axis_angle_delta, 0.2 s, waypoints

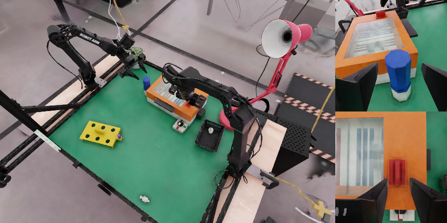R 152 -111 147, 38 0 -93, -3 -100 -1, 27. L 165 196 140, -12 -91 -39, -97 18 -13, 55. Camera -389 -344 914, 46 31 -83, 55 -83 0

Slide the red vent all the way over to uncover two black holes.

right position: 0.2 0.0 -0.1; rotation: -0.33 0.24 -0.91 1.1; gripper: 2.6
left position: 0.2 0.1 -0.8; rotation: 0.74 0.66 0.15 3.9; gripper: 5.5
